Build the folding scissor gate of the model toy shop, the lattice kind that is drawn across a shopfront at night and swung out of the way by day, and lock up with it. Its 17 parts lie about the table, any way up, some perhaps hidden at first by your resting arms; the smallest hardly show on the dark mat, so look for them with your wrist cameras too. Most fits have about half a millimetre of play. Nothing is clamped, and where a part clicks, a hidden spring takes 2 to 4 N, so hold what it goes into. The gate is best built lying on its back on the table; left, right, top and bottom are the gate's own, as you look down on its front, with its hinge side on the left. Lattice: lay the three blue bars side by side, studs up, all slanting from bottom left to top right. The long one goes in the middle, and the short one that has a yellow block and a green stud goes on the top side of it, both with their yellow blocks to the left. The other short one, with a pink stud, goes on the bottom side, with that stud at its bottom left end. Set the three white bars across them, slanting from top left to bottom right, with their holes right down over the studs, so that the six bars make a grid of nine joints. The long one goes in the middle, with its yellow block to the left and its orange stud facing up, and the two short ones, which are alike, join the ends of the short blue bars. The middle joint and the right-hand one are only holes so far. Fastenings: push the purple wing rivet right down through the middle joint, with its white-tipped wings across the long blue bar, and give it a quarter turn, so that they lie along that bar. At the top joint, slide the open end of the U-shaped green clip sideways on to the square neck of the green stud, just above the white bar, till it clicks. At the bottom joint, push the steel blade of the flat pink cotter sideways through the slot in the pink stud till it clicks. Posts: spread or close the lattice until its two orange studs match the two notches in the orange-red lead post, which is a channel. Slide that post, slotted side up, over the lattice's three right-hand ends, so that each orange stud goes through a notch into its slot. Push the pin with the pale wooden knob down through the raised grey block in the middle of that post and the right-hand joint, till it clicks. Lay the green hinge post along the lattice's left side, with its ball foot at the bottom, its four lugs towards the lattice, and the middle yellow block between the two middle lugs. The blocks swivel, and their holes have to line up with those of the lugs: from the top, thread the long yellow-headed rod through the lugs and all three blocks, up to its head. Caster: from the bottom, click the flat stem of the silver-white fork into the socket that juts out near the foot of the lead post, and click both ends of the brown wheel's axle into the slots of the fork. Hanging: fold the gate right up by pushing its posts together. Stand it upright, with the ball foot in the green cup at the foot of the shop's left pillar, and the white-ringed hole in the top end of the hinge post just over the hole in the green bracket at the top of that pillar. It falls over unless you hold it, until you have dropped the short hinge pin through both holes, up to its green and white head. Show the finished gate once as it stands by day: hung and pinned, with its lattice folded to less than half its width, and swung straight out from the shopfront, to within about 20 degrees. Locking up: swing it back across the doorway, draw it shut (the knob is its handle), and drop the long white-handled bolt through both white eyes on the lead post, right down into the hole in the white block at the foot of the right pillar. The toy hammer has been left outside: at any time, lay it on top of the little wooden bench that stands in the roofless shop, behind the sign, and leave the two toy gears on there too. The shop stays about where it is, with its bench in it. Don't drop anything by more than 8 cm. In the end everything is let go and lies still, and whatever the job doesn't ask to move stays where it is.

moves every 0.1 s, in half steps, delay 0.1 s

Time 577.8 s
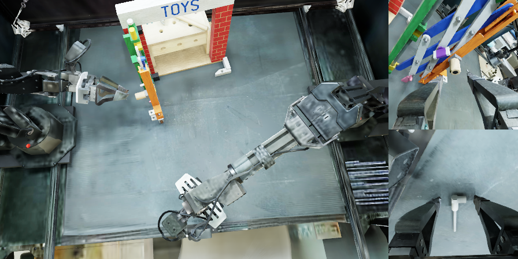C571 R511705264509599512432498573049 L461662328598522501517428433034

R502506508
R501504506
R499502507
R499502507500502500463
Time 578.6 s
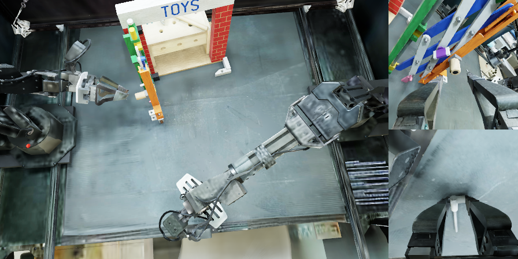C571 R511705264509599511432498573022 L461662328598521501517428433034

R495502507502500499491
R497502508
R497502506
R496502505
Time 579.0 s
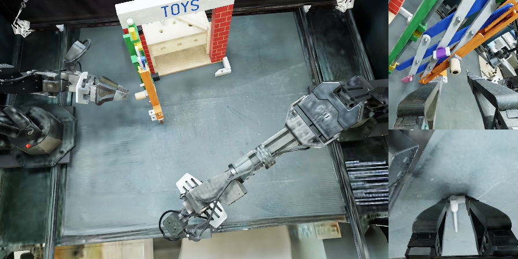C571 R511705265509599512432498573022 L461662328598521501517428433034

R496502505
R497502504
hold
hold
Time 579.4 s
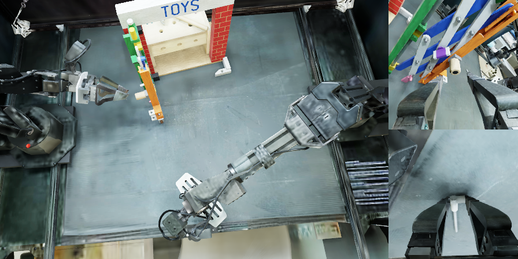C571 R511705265510599512432498573022 L461662328598521501517428433034

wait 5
L514504497500496500500
L526506493500492500500
L522508491
L520510494
L520508503500494500500
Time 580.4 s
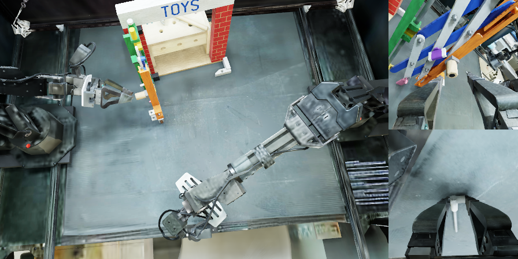C571 R511705265510599512432498573022 L465663327598521504519428433034

L521506501
L515506499
L513504502
L513504504
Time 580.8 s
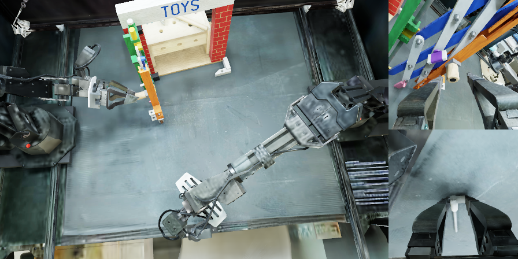C571 R511705265510599512432498573022 L468664328598521506520428434034

L516506501
L516504501
L511502499
L504500500
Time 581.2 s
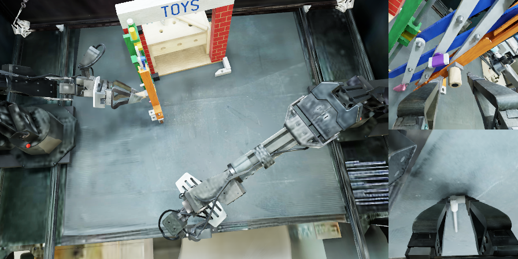C571 R511705265510599512432498573022 L471665328597521506520427434034

hold
hold
hold
hold
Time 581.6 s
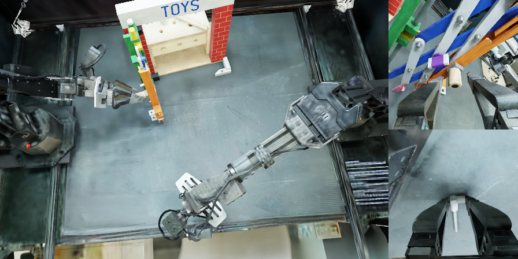C571 R511705265510599512432498573022 L471665328598521506520428434034

hold
L500500500501500502477
L500500500501500502477
L500500500500500500486
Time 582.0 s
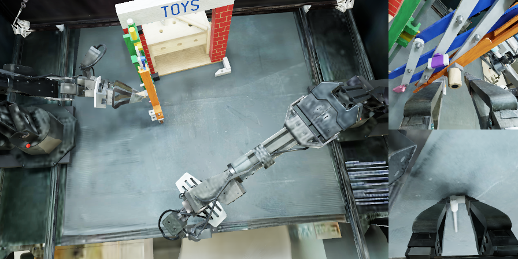C571 R511705265510599512432498573022 L471665328597522506520428434019

L499498498500500500492
L499498498500500500492
L500498500500500500492
hold
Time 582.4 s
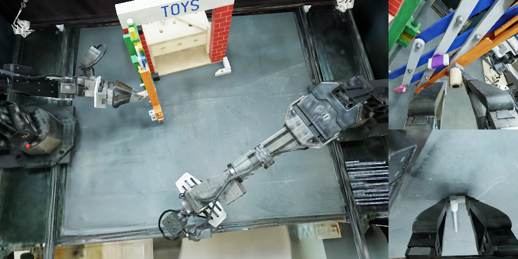C571 R511705265510599512432498573022 L471665328597522506520428433019

hold
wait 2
R501476502 L500496500
R502448504 L500492500
R510424511497504508490 L514492502502486499490
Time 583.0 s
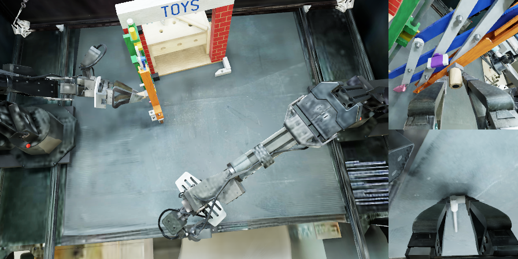C571 R511704267512598513433498574022 L471665327597522506520428434019

R518404509495504516490 L530494505502472499490
R515420499492502515490 L524496499499478498490
R525434509492504520490 L522498504495476498490
R536440526492508524490 L526496516496472497490
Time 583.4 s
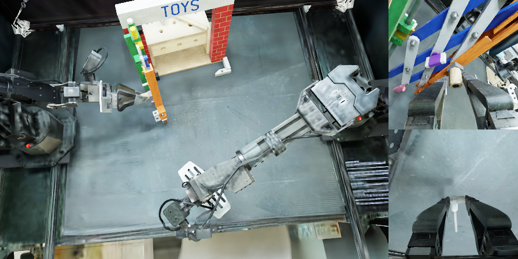C571 R513695271506599512434495575022 L474664328596522518528429436019

R536438526491508525490 L526498511497474499490
R539438532492510527490 L527496508499474498490
R542440537491510530490 L527498513499470498490
R540446533492508527490 L526496511499474498490
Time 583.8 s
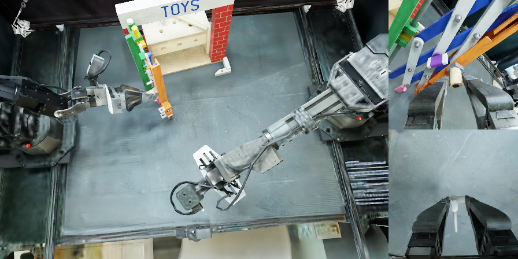C571 R519686279492599509441488580022 L479664330592522533538428442019

R541446535492508527490 L525496514499474498490
R545448539492510527490 L525496518501472497490
R541452535492508524490 L524496517502474499490
R540452538492508524490 L523496513502474499490
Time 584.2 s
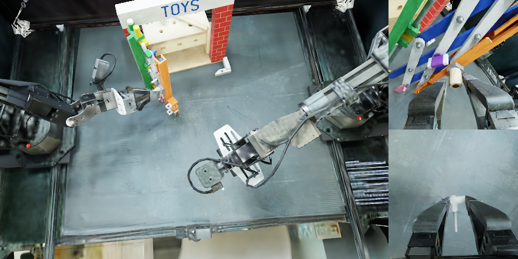C571 R525678288477597506448482583022 L483664333585522547547428449019

R544452540492510527490 L524498517502472499490
R542456537492510524490 L522498516504476498490
R540456538492508524490 L522496516504476500490
R544458540493508526490 L522496520503472501490
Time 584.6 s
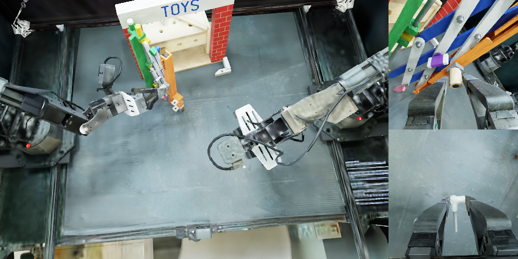C571 R531670296464593505456478587022 L486664336577522560554427457019

R540460538492508524490 L520496517503476501490
R540460538492508524490 L519496519502476499490
R542462541492510524490 L520496521504474500490
R538466539493510522490 L517498520504476500490
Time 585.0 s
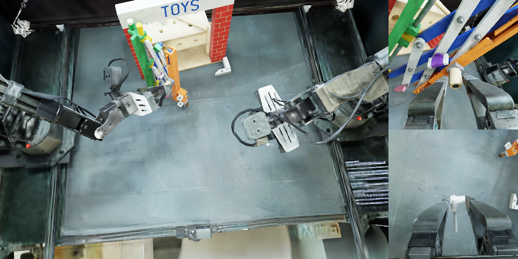C571 R538662305450587504465476591022 L489664340566523571560427467019

R538466539493508522490 L517496520503476501490
R540464542492508524490 L515496524503474501490
R538466539493508522490 L514494522503476501490
R532482549492506524490 L513496525504474500490
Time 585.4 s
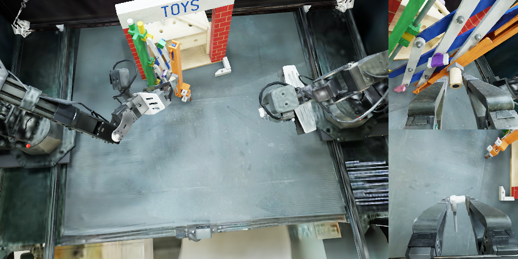C571 R544654314438579505475474593022 L492664343555523580565427477019

R528496558492504527490 L514494527503472501490
R521502557493504526490 L514494527503476501490
R512504548492508529490 L512494532503472501490
R505506540491510534490 L511494542503466501490
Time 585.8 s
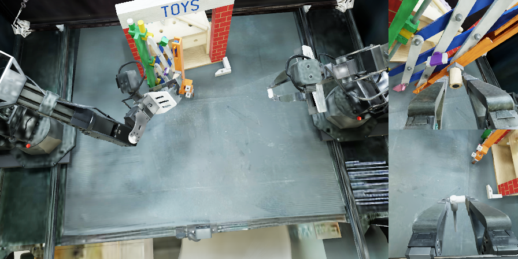C571 R548652326426567505484474595022 L494665347542523588568427487019

R501504540490512537490 L511494546503462501490
R497504542490514537490 L507494548503460501490
R489504549490518537490 L508494550503460501490
R485504553489520535490 L509494552504460503490
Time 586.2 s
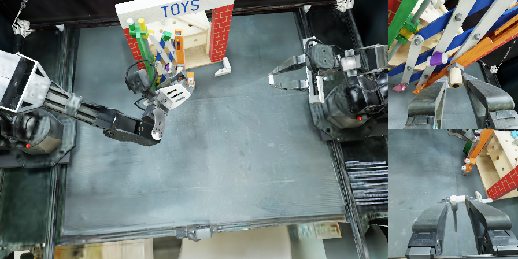C571 R548651336413547511500476597022 L496665353521523595569428502019

R477502559489522531490 L513494552504462503490
R469502566490522528490 L515492551503464501490
R472506551490516519490 L511492542503474501490
R472508551486512516490 L522492534502484499490
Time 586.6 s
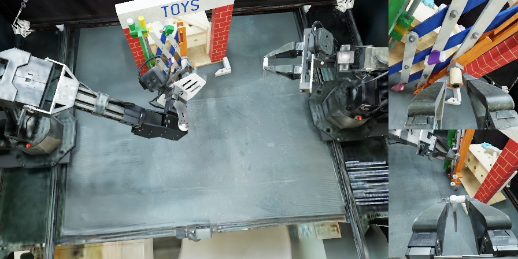C571 R544649349408531524519481596022 L498665360501522597568428516019

R467510553483510516490 L535492529502494499490
R465510563484508517490 L543492527
R465510566482504518490 L544492529
R461506563477500521490 L547492530
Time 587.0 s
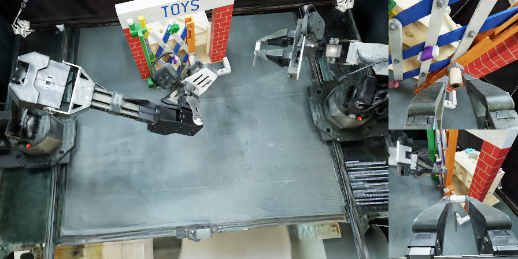C571 R540650360407523529527491596022 L505665362499523597567428518019

R462500561475500522490 L544492529
R471498535484498513490 L528492524
R482498509490496507490 L530490523
R487498493495496503490 L534492525
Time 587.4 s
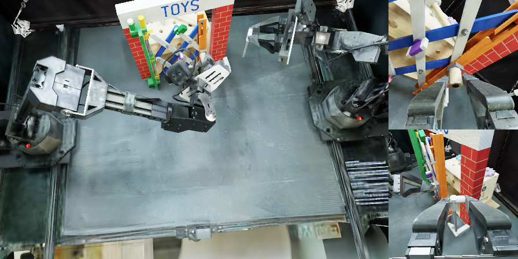C571 R536650369406517528529502596022 L512665364499523597567428517019

R489498492495496503490 L535492524
R490500494 L528492524
R490498494 L526492520
R493500495 L522492516
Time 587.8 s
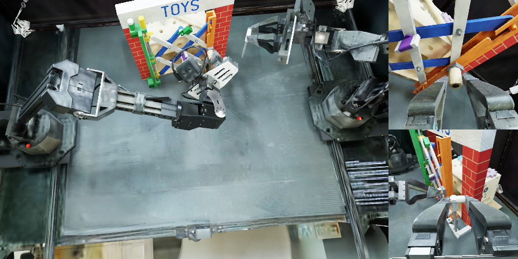C571 R536650369405517527528503596022 L517665367497522597567428518019

R495500494 L518492513
R495500494 L517490511
R497500495 L515492512
L515492512
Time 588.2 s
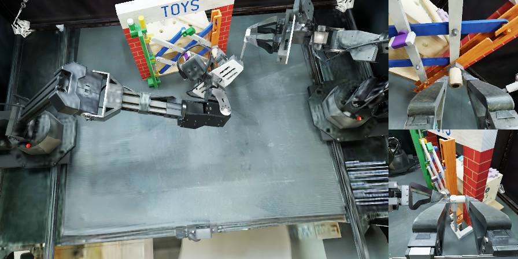C571 R535650368405517526528504596022 L520665368498522597567428518019

L510492511
L505496509
L502498508
L502496508
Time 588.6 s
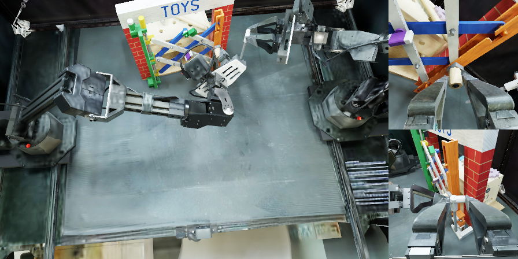C571 R535649368405517526527504596022 L521665368498522598567428517019

L502496508
L499496507
L499496507
L499496507
L498496505
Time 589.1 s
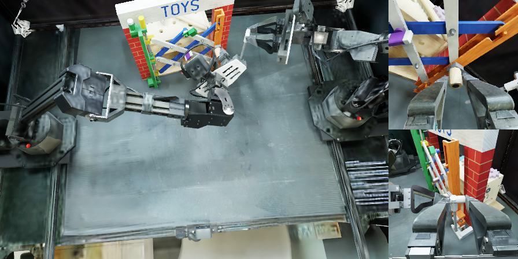C571 R535649368405517526527504596022 L521665368498522598567428517019

L500496504
L498496505
L497496504
L499496503
L499496503
L499496503
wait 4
L498498501500498500518
L498498501500498500518
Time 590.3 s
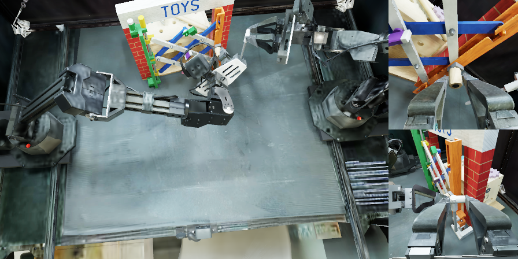C571 R535649368405517526527504596022 L522665369499522598567428517022

L500498500500498500513
L500496496
L502496495
L502498495
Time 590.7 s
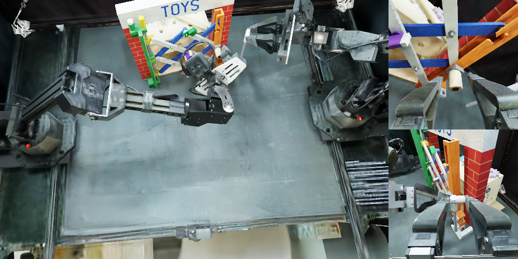C571 R535649368405517526527504596022 L521665370498522598567428518035

L503498494
L503500496
L503502496
L503504496
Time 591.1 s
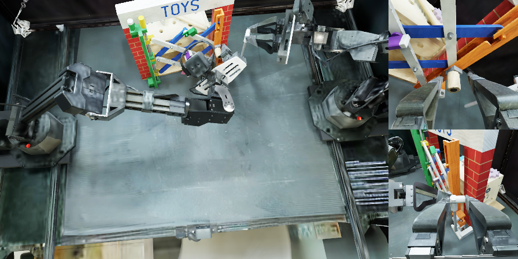C571 R535649368405517526527504596022 L521664370497522598567428518035

L501504497
L501504497
L501506497
L501504497
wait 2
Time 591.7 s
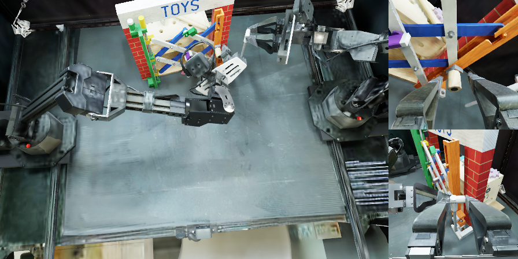C571 R535649368405517526527504596022 L521665369497522598567428518035

hold
L501494477
L503488453
R488502502 L504492430
R475504504 L507502422
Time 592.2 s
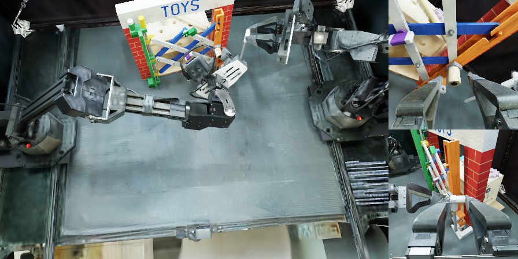C571 R535650368405517526528505596022 L522663363497522598567428518035

R467504506502500499490 L508522424
R467498506 L507534431
R474496507 L506532447
R479494507 L505528457
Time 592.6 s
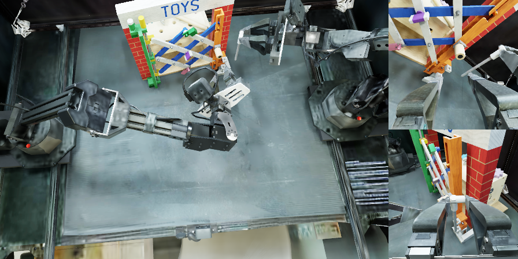C571 R530652369405518526527505596022 L523668350498522598568429517035

R480494508504500503490 L505524466
R481494507 L505520470
R485492506 L503518476
R486490503 L502516478
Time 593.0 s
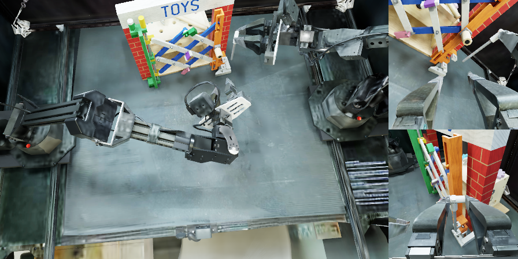C571 R528653370405518526528505596022 L524672345497522598568429518035

R488490504 L501512481
R486490503 L502506490
R482490505
R479490504505500502490
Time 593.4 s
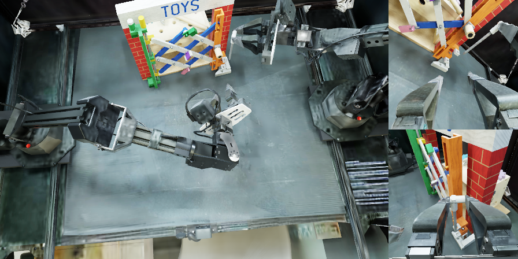C571 R526653370405518526528505596022 L524673342498522598568429518035

R479490504
R486492503
R490490503
R495490503
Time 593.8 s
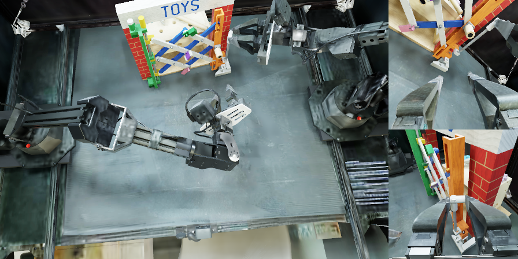C571 R524653370405518527528504596022 L524673342498522598568428518035

R495488503
R495488503
R496488502
R498492501
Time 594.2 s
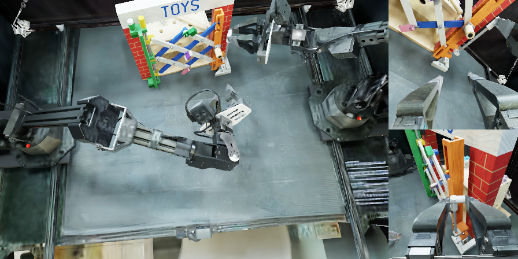C571 R523652370405518527528503596022 L524673342498522598567428518035

R498494501
R498494501
R500496500
hold
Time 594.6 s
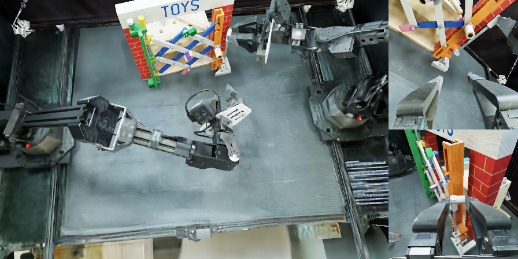C571 R523652371405517527528503596022 L524673342497522598567428518035

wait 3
R502506499
R502512499
R502512499
R502514499
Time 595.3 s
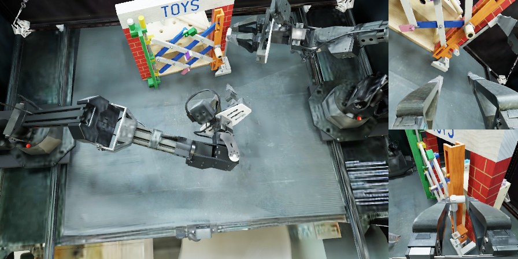C571 R523651371405516527528502596022 L524673342497522598567428518035

R504514498
R504512498
R504512498
R504512498
R502510499
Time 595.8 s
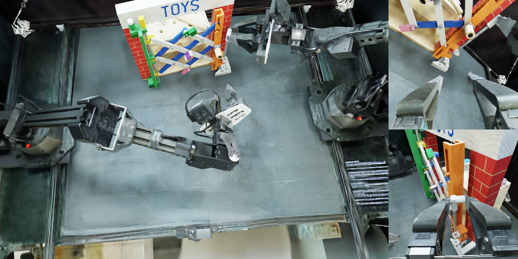C571 R523652371405516527528502596022 L524673342497522598567428518035

R502506499
hold
hold
hold
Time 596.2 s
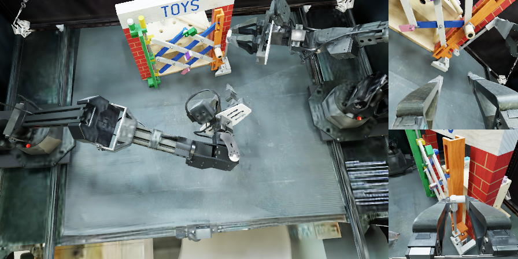C571 R523653371405517527528502596022 L524673342497522598567428518035

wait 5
R500502500
R501504502
R501506502
R501506502
R502506504
R502506504
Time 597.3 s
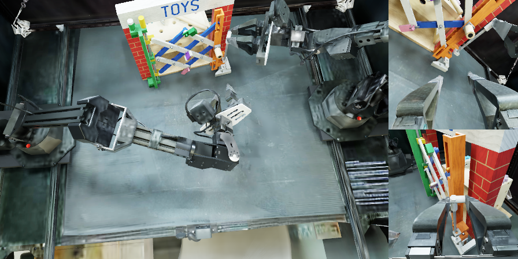C571 R523654370405517526527503596022 L524673342497522598567428518035

R502506504
R503506505
R503510505
R502514504
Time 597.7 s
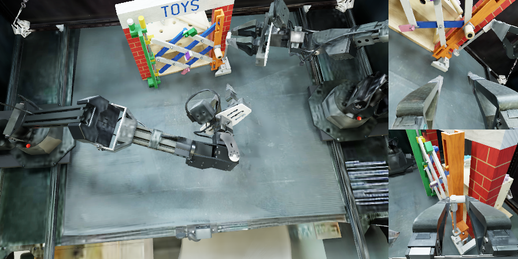C571 R523655370405516526527503596022 L524673342497522598567428518035

R503518505
R502518504
R502512504
R504506503
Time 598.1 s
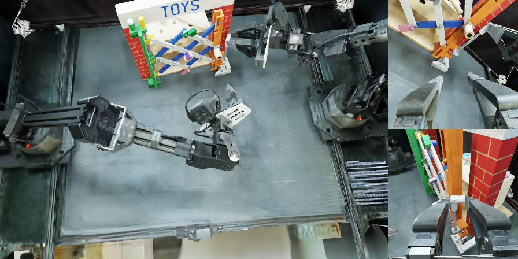C571 R523658370405517526527503596022 L524673342497522598567428518035

R502502504
R502502504
R502502504
R502500504
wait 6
R501512502
R502522504
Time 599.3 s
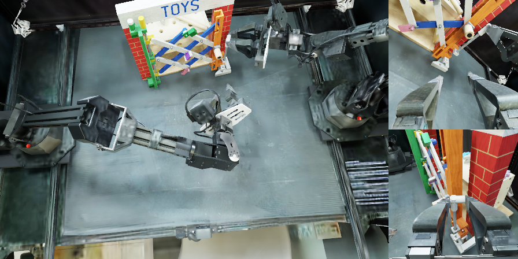C571 R523658370405517526527502596022 L524673342497522598567428518035

R502530504
R502532504
R500530504
R499528503
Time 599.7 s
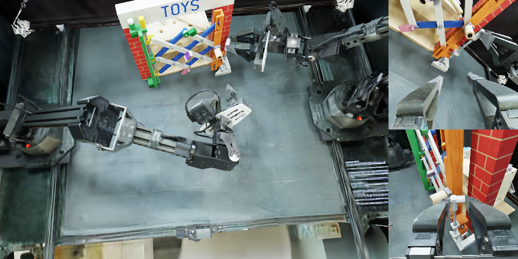C571 R523664371405517526527502596022 L524673342497522598567428518035

R499520503
R499516503
R501516502
R501514502
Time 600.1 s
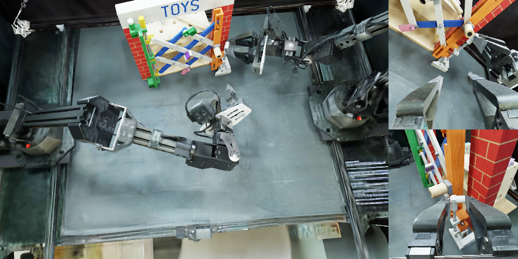C571 R523667371405517526527503596022 L524673342497522598567428518035

R502514504
R503514505
R502514504
R502508504
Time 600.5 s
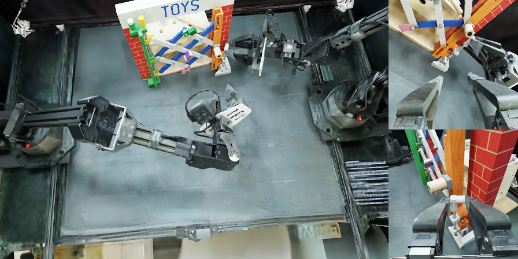C571 R523670371405517526527503596022 L524673342497522598567428518035

R502504504
R502502504
hold
hold
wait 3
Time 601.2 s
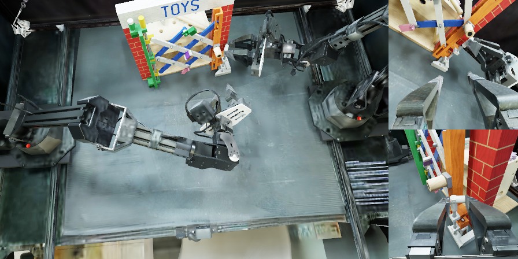C571 R523670371405517526527503596022 L524673342497522598567428518035

hold
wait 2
R499506498
R499514498
R499514498
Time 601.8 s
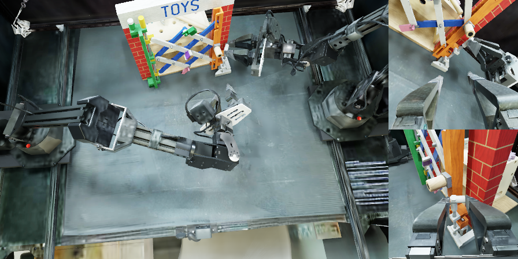C571 R523671372405517527528502596022 L524673342497522598567428518035

R500514496
R500516496
R500516496
R499516494
